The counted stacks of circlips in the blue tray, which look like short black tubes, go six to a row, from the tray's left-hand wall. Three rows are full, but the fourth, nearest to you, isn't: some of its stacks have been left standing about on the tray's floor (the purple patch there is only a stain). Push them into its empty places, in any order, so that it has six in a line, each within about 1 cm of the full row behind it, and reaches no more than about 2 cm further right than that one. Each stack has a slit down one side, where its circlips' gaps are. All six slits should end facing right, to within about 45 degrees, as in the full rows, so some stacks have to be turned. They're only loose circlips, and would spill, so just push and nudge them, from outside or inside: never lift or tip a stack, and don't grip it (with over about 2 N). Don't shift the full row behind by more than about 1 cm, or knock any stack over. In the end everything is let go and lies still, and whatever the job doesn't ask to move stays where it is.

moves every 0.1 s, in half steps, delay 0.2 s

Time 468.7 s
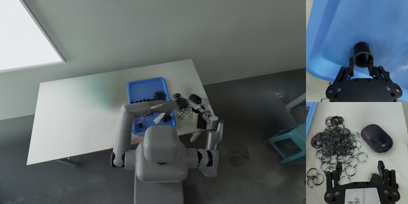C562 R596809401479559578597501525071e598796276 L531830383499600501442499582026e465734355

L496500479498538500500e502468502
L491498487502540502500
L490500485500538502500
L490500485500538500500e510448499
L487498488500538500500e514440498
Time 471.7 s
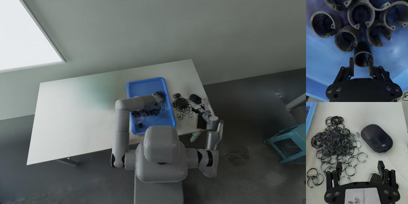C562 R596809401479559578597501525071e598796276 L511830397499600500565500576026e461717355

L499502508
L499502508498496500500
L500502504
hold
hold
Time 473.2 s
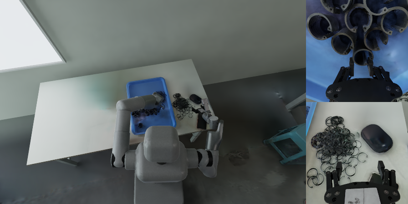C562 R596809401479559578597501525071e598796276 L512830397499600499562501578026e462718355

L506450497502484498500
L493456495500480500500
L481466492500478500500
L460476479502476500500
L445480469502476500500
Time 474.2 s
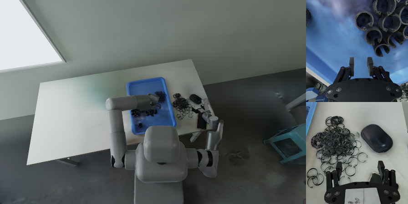C562 R596809401479559578597501525071e598796276 L500817388499600499536501593026e446707351

L438494464500484500500
L434494464500482500500e425500473
L436496464500482500500e423504469
L442496463500484498500
L448496466500486498500
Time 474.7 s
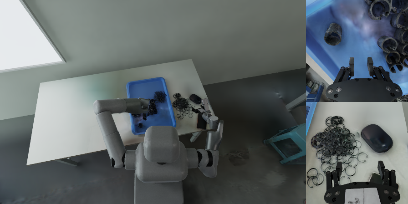C562 R596809401479559578597501525071e598796276 L484817380499600500522501598026e431705345

L466498480500490500500
L474498485500490500500
L474498485500488500500
L472498485500490500500e462516479
L477498489502492500500e466518482
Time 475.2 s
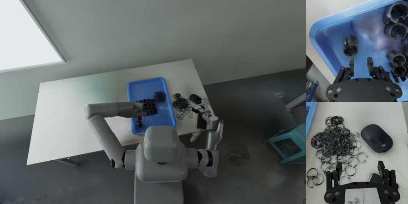C562 R596809401479559578597501525071e598796276 L475816373500600499511501599026e420705340

L485500488500492498500
L489498491
L489498493500494500500
L487498494500490502500
L487498492500490500500
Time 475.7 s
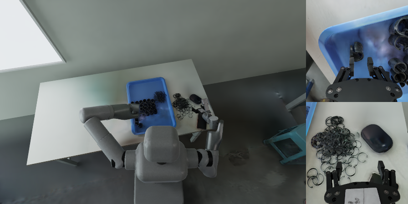C562 R596809401479559578597501525071e598796276 L470816371500600499505501600026e414707336

L489498493502492500500
L492498497
hold
hold
hold
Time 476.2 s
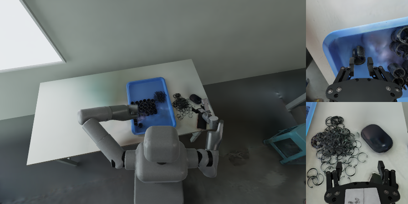C562 R596809401479559578597501525071e598796276 L468816370499600500500500600026e412709335

L500516502500496500500
L500536500500494500500
L500550496
L500552496
L504544496
L508536497
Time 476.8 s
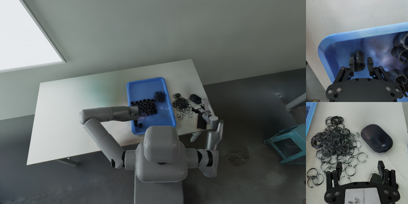C562 R596809401479559578597501525071e598796276 L468824370499600500497500600026e412713337

L514522498
L518512500e505520509
L520506500e507516509
L522504499
L520500500
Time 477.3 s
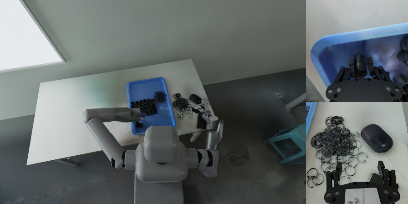C562 R596809401479559578597501525071e598796276 L471830370499600500497500600026e414718340

L512500501
L510500501
L512502501
L516502502
L516500500
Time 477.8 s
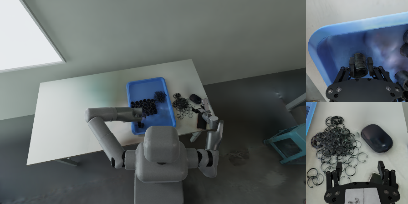C562 R596809401479559578597501525071e598796276 L475830370499600500497500600026e416719342

L510500499
hold
hold
hold
hold
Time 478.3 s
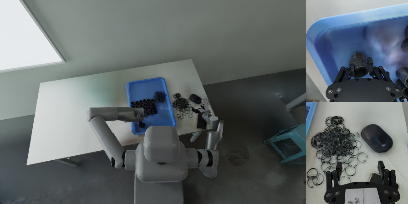C562 R596809401479559578597501525071e598796276 L477830370499600500497500600026e417721343

hold
L509500495500488498500
L518500488500476498500
L526500483498468500500
L533502480498464500500e504536504
L534502484500464498500e507532505
L529500491500464500500
L529500493500462498500
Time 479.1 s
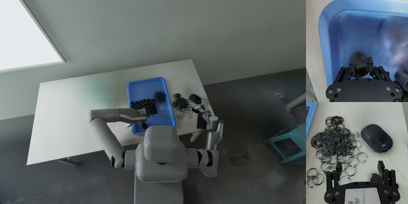C562 R596809401479559578597501525071e598796276 L483830367499600500467500594026e418727343

L527502495500462498500e522484515
L524500499500462500500e532460520
L513498510502462502500
L515500510502462502500
L515500508502462502500
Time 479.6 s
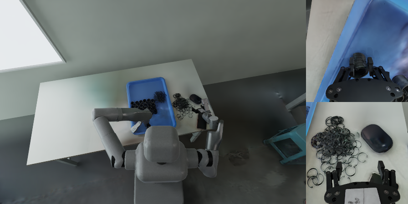C562 R596809401479559578597501525071e598796276 L490830365501600499435502576026e422728346

L515500510502462500500
L513500512502462500500
L512500514502462502500
L512500514500462502500
L512500514500462500500
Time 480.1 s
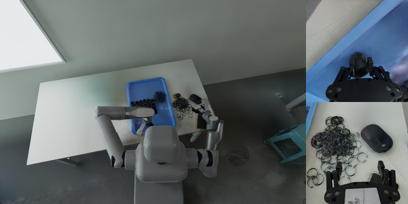C562 R596809401479559578597501525071e598796276 L494830366501600499412501548026e426727348

L512500516502460500500
L510500515502460500500
L510500515500462500500
L508500515500462500500e513490506
L508500517500462498500e513486506
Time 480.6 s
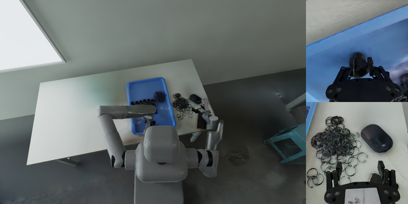C562 R596809401479559578597501525071e598796276 L496830369500600499401500513026e429727350

L501498522502462500500
L499500522502460502500
L500500520502460500500
L500500520500462500500
L495500522500460500500e508490503
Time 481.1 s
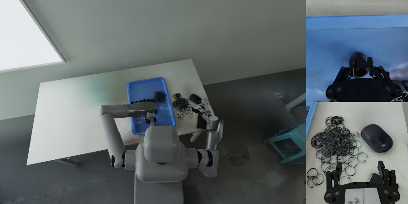C562 R596809401479559578597501525071e598796276 L498830374501600500403501477026e431727351

L493500523500460500500e508486503
L483500526502462502500
L481500526502460500500
L469500525500464500500
L463500524500470500500
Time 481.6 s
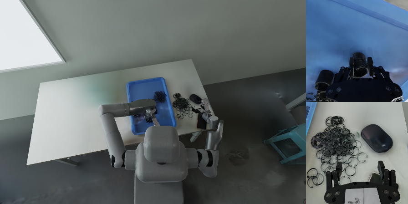C562 R596809401479559578597501525071e598796276 L496830379501600500417501444026e431726351

L470500517502482500500
L475500511e493482495
L475500509500502500500e496478498
L473498511
L479500510502502502500
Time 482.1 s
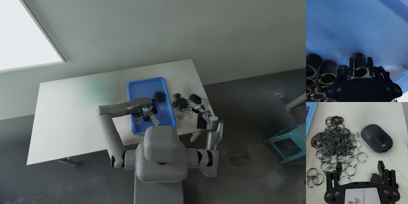C562 R596809401479559578597501525071e598796276 L489830382501600500425501434026e428726349

L485500508
L485500508500506500500
L483500510500508500500
L481500510502508500500
L485498508502508500500e500484498
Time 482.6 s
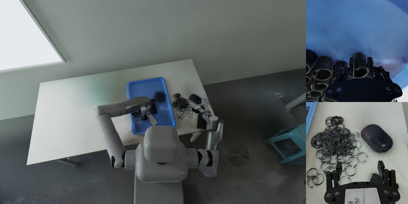C562 R596809401479559578597501525071e598796276 L486830384501600499422501438026e427724348

L489498505e504486500
L494498503
hold
hold
hold
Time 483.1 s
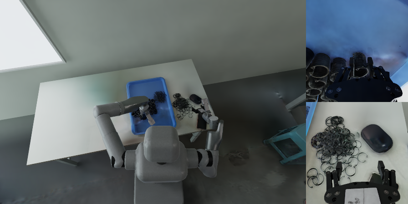C562 R596809401479559578597501525071e598796276 L484830385501600500420501440026e427722348

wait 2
L491500507500506500500
L484502514500514500500
L481500522500514502500
L485500520500512502500
L490500519502510500500
L492500513502506500500
L495500511500504500500
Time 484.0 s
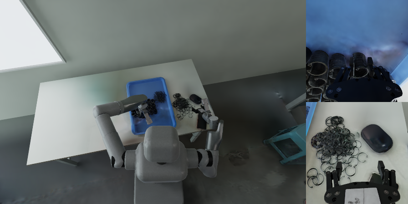C562 R596809401479559578597501525071e598796276 L481830388501600500413501451026e427722348

L494500513500506500500
L494500513
L497502510500504500500
L497502510
L497502506
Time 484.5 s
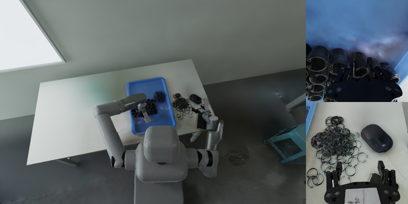C562 R596809401479559578597501525071e598796276 L479829391501600500411501455026e427722348

hold
hold
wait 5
L505502493
L510506485
L512490483
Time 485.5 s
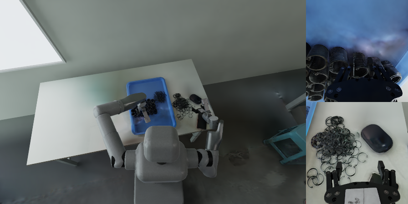C562 R596809401479559578597501525071e598796276 L479830392501600500411501455026e427722348

L512472483
L509454493
L506448497
L505440507502500500540
L507436511502500500540
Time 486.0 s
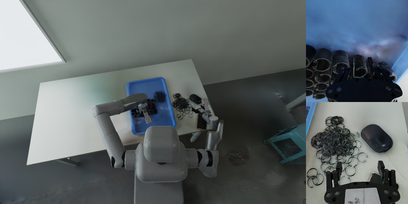C562 R596809401479559578597501525071e598796276 L481823388500600499411500455026e427718347

L509434513502502498531
L509436513500502498512e509452491
L517442526e526454499
L519446545
L518468538
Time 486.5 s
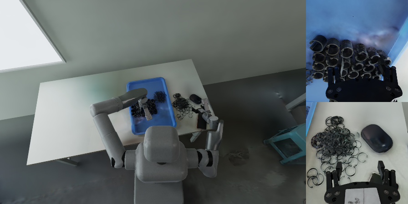C562 R596809401479559578597501525071e598796276 L484809391501600499410500456069e428710346

L519484530
L514494520e532482506
L512494516e530480504
L504492517
L503496510
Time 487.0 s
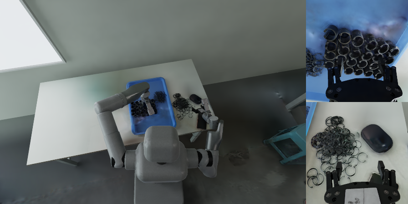C562 R596809401479559578597501525071e598796276 L487804398501600499410501456069e435707348

L503498508
L507500509
L509498511
L507498507e516492502
L504498502e510490499
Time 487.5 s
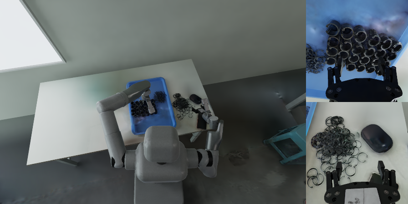C562 R596809401479559578597501525071e598796276 L488804401500600500410500456069e438706349

hold
hold
hold
hold
hold
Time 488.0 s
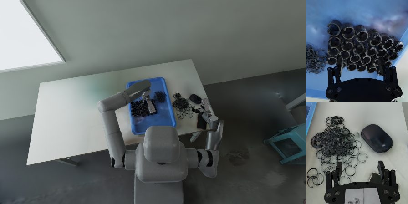C562 R596809401479559578597501525071e598796276 L489804401501600500410500456069e439705349

hold
hold
hold
hold
hold
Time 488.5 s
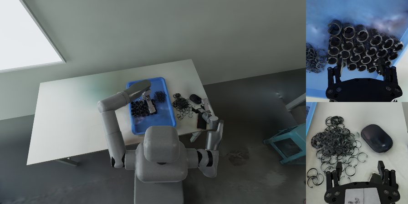C562 R596809401479559578597501525071e598796276 L489804401501600500410500456069e439705349

hold
hold
hold
hold
hold
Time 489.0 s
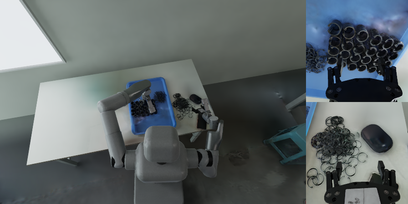C562 R596809401479559578597501525071e598796276 L489804401501600500410500456069e439705349

done
